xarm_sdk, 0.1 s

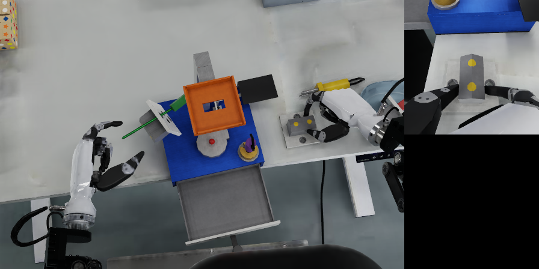R 451 -200 32, -11 73 -67, 99 14 0, 27, tips -15 120 192, -16 175 201, -26 128 150, -48 134 144, -69 139 137. L 401 156 149, 54 -83 10, 84 55 0, 64, tips 57 113 194, 59 198 201, 60 135 146, 80 139 136, 101 145 128. Camera 95 35 1181, 29 -1 -96, -5 -100 0
right.set_servo_cartesian([451.2, -199.5, 31.6, -180.0, -47.9, 98.1])
right.set_gripper_position(240)
right.move_thumb(-15.0, 120.4, 191.8)
right.move_index(-16.0, 174.6, 200.6)
right.move_middle(-26.3, 127.7, 149.8)
right.move_ring(-47.8, 134.2, 143.6)
right.move_little(-68.8, 139.5, 137.5)
left.set_servo_cartesian([401.1, 156.3, 148.8, -0.3, 84.3, -57.2])
left.set_gripper_position(564)
left.move_thumb(57.2, 113.4, 193.8)
left.move_index(58.7, 197.8, 201.3)
left.move_middle(59.8, 135.5, 146.3)
left.move_ring(79.8, 139.4, 136.4)
left.move_little(100.7, 144.7, 128.5)

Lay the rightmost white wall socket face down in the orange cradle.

right.set_servo_cartesian([449.2, -197.4, 43.5, -179.9, -47.9, 98.1])
right.set_gripper_position(90)
right.move_thumb(-15.0, 120.0, 191.9)
right.move_index(-16.0, 174.7, 200.7)
left.set_gripper_position(607)
left.move_thumb(57.2, 113.7, 193.8)
